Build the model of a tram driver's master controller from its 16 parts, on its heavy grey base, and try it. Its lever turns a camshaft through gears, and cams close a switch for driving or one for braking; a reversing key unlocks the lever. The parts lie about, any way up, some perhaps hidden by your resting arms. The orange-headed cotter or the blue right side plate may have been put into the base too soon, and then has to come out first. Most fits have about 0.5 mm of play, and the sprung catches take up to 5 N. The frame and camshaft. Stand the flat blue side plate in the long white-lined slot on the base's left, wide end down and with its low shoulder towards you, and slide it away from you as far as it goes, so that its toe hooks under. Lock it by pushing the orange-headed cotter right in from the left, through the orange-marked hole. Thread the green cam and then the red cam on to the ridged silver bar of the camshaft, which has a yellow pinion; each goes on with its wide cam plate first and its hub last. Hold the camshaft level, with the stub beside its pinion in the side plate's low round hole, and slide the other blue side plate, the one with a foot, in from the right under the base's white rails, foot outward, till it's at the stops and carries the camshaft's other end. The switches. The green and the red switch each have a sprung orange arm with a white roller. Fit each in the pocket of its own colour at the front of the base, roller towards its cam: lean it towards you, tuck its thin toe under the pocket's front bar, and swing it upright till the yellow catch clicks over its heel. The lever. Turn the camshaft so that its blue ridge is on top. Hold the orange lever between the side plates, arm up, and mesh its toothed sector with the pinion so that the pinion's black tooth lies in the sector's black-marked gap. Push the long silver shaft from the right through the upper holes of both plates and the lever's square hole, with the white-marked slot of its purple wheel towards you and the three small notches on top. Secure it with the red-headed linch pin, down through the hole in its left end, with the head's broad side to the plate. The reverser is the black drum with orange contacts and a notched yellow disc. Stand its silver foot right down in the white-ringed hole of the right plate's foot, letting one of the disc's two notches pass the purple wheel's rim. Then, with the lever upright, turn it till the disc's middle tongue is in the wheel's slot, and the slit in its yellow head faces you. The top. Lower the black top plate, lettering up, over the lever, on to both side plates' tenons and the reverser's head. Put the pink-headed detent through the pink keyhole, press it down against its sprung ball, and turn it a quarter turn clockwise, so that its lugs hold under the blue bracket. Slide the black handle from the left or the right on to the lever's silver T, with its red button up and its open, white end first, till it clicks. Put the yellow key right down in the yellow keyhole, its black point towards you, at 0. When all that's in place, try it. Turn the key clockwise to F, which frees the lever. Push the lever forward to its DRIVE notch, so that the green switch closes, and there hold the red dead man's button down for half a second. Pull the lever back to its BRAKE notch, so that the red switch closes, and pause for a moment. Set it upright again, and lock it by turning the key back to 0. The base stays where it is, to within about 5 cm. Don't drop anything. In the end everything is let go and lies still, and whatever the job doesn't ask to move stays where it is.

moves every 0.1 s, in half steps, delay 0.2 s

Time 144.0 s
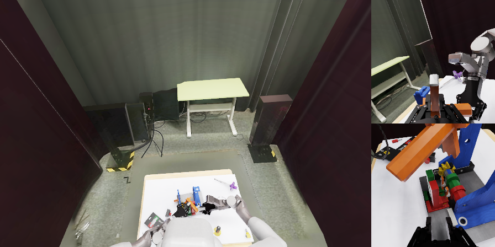C545 R512830353417556502508508599025e597753288 L493789352571493570569523432014e387754271

L494502534471440487490
L492506534470440489490
L486516531470442494490
L484520528471442496490
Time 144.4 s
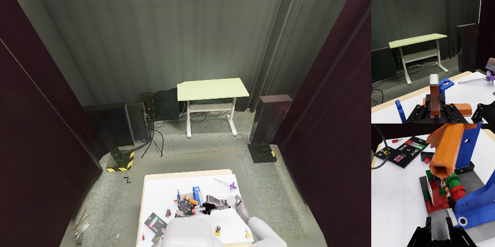C545 R512830353417556502508508599025e597753288 L490791360533507594594505467013e401764265

L483524519477456499490e597530472
Re501500498 L495512507490482498490e547512488
L486518503492486499490
L490512502494490499490
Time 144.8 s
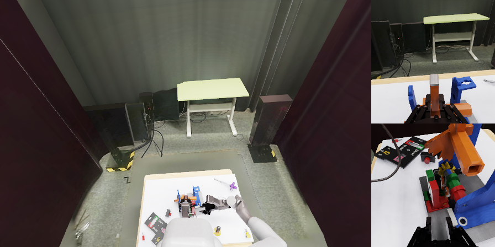C545 R512830353417556502508508599025e597753288 L487794365500523597600501500013e419772262

hold
hold
hold
hold
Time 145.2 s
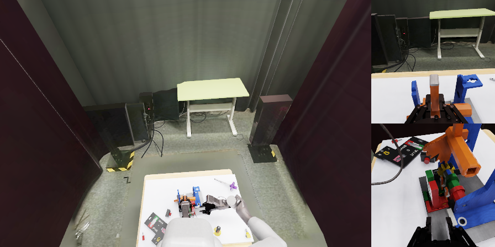C545 R512830353417556502508508599025e597753288 L486796365495526596600500505013e422773262

L499502513
L498502521
L496500520
L495498517503498499490e516504487
L494500515503496499490e522504484
L492504509498494499490
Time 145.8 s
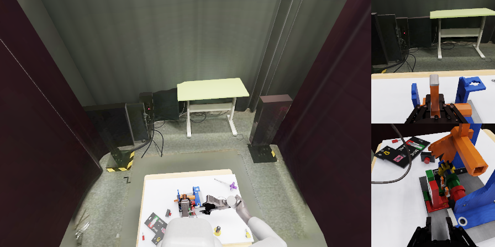C545 R512830353417556502508508599025e597753288 L485797368495526596600500505013e423773263

L494504508500492500490
L496500509500490500490
L500500511500490500490
L500498511500492500490
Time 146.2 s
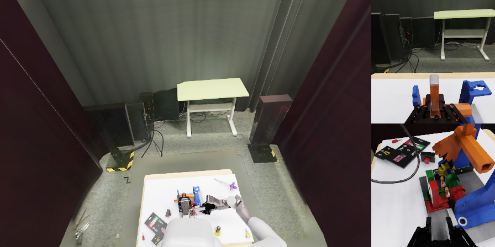C545 R512830353417556502508508599025e597753288 L484798370490526596600500510013e426773261

Re501500498 L499498506e514502502
L499496506503496499490e516502498
L499500506502492501490
L501502503
